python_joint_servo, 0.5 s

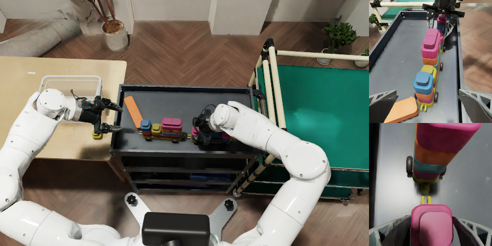R joints 18 -56 -39 -86 61 19 35, 500 -67 161, 17 42 -89, 98 -3 17, 43. L joints -30 -25 44 -78 -69 -3 -68, 470 243 298, 16 -77 -62, -98 -17 -4, 67. Camera 8 -3 1199, 45 0 -89, 4 -100 3
right.servo_j([0.309, -0.983, -0.689, -1.505, 1.060, 0.330, 0.609])
right.gripper.move(0.043)
left.servo_j([-0.529, -0.433, 0.774, -1.355, -1.200, -0.044, -1.186])
left.gripper.move(0.067)

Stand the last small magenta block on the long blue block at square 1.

right.servo_j([0.338, -0.973, -0.688, -1.530, 1.056, 0.350, 0.623])
right.gripper.move(0.059)
left.servo_j([-0.570, -0.318, 0.813, -1.460, -1.164, 0.085, -1.045])
left.gripper.move(0.068)
